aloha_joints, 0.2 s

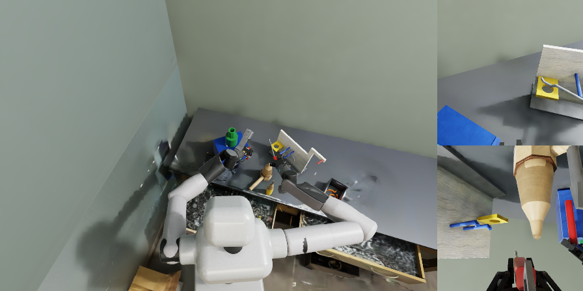R joints 45 83 -58 -126 -77 -21 44, 483 -296 213, 82 1 -58, -1 100 0, 18. L joints -60 3 66 -69 -66 42 20, 590 -169 169, 59 -53 -61, -67 -75 0, 17. Camera -161 42 1340, 56 -2 -83, -6 -100 -2
[-1.049, 0.052, 1.156, -1.202, -1.156, 0.735, 0.348, 0.24, 0.791, 1.454, -1.011, -2.195, -1.340, -0.370, 0.773, 0.26]

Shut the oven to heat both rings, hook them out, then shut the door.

[-1.050, 0.050, 1.153, -1.195, -1.154, 0.729, 0.351, 0.00, 0.791, 1.454, -1.011, -2.195, -1.340, -0.370, 0.773, 0.00]
